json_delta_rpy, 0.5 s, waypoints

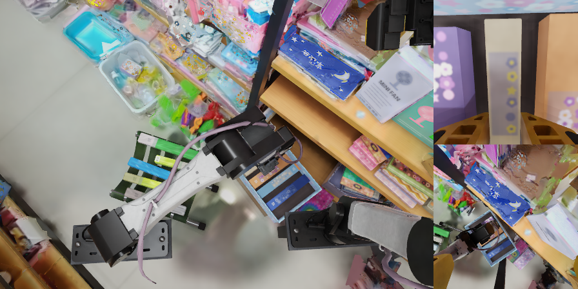R 273 -279 308, 45 -2 -89, -2 -100 1, 94. L 238 -145 -319, 13 -18 -98, -84 -54 -1, 22. Camera -2 27 704, 28 -2 -96, -6 -100 0

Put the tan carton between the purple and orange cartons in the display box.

{"right": {"position": {"x": 0.0, "y": 0.1, "z": 0.2}, "rotation": {"roll": 0.0, "pitch": -0.1, "yaw": 0.0}}, "left": {"position": {"x": -0.7, "y": 0.1, "z": -2.0}, "grip": 0.37}}
